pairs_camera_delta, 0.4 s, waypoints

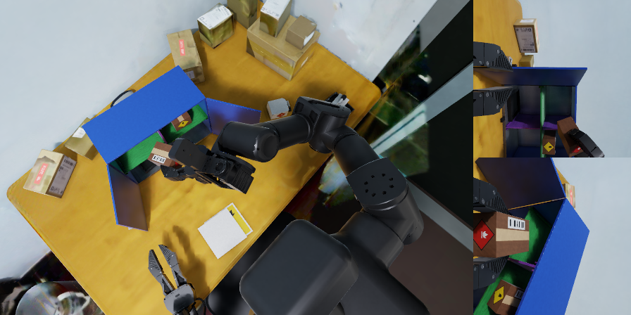R -184 1 818, -70 -12 70, 39 -89 24, 58. L -232 276 862, -52 -81 26, 85 -50 15, 24. Camera 1028, 0 -31 -95

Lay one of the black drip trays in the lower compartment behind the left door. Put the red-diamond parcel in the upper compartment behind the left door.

R: position x=-42 y=+41 z=+40 rotation rx=+9.2 ry=-9.0 rz=+21.7 grip=-30 | L: position x=-1 y=+7 z=+0 rotation rx=-0.2 ry=-0.5 rz=+0.1 grip=+1
